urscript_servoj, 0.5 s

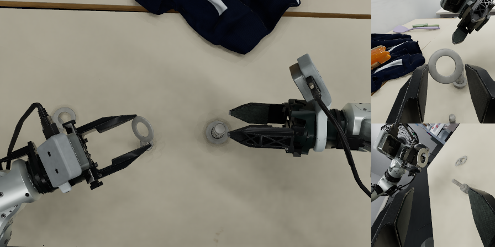R joints -57 -46 24 30 71 57 66, 311 -58 138, 10 99 -8, 56 -12 -82, 52. L joints -30 62 -21 -9 -52 -2 -41, 301 74 147, 39 -91 -12, -92 -39 -8, 34. Camera 241 10 683, 13 0 -99, -3 -100 0
servoj([-0.9951, -0.7999, 0.4221, 0.5181, 1.2332, 0.9867, 1.1531]) # right
rq_move(93) # right
servoj([-0.5252, 1.0892, -0.3642, -0.1594, -0.9014, -0.0264, -0.7210]) # left
rq_move(148) # left

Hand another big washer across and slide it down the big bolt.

servoj([-0.9770, -0.6909, 0.3642, 0.6140, 1.3566, 1.0290, 1.1625]) # right
rq_move(92) # right
servoj([-0.5822, 0.8108, -0.4435, -0.0472, -0.6992, -0.2984, -0.7318]) # left
rq_move(255) # left
